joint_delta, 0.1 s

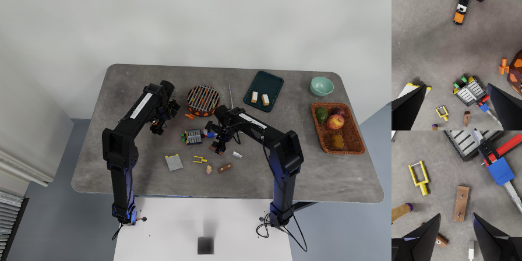R joints 31 113 86 -59 -15 -30, 308 -74 55, -11 19 -98, 88 -44 -18, 46. L joints -19 114 103 -72 4 -80, 383 161 128, 9 -9 -99, 86 -49 12, 86. Camera -126 47 979, 49 -1 -87, 1 -100 2

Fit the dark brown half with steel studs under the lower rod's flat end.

R522486485499562567501 L499497500505503501501
